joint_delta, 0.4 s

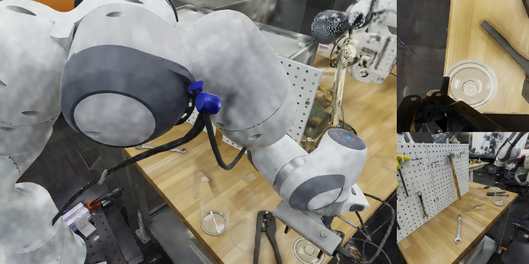R joints -43 40 17 -111 -25 146 -22, 540 -277 70, -5 -4 -100, -19 98 -3, 88. Camera 114 -449 756, 41 65 -64, 84 -54 0

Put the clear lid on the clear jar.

R465574525556487526481500
